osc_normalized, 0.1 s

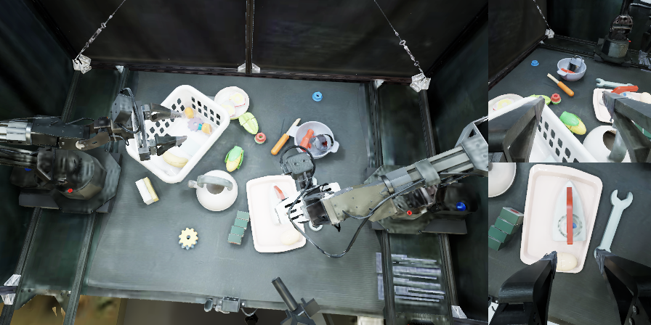R -66 -147 172, 27 14 -95, 42 -91 -2, 41. L 89 151 247, 29 -94 -16, -94 -31 12, 61. Camera -249 -24 942, 34 2 -94, 6 -100 0

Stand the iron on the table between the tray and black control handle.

[0.006, 0.004, -0.038, 0.000, 0.000, 0.000, -0.34, 0.000, 0.000, 0.000, 0.000, 0.000, 0.000, -1.00]
